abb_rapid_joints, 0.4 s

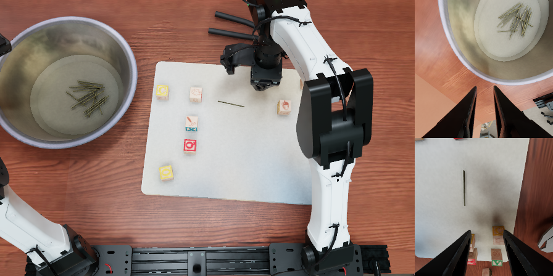R joints 14 132 111 -72 0 -72, 425 -152 67, -4 -2 -100, 100 -9 -4, 51. L joints 29 113 111 -81 0 69, 348 443 195, 9 5 -99, -64 -77 -10, 27. Camera 16 -7 856, 31 -1 -95, -1 -100 1
T_ROB_R: MoveAbsJ [14.2,131.9,111.1,-71.7,0.2,-72.0], vmax, fine, tool0;
T_ROB_R: g_MoveTo 51.1;
T_ROB_L: MoveAbsJ [29.2,113.2,111.0,-81.4,-0.2,68.9], vmax, fine, tool0;
T_ROB_L: g_MoveTo 26.7;

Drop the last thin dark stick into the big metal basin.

T_ROB_R: MoveAbsJ [23.1,126.0,101.4,-67.0,-0.6,-56.1], vmax, fine, tool0;
T_ROB_R: g_MoveTo 52.5;
T_ROB_L: g_MoveTo 27.0;
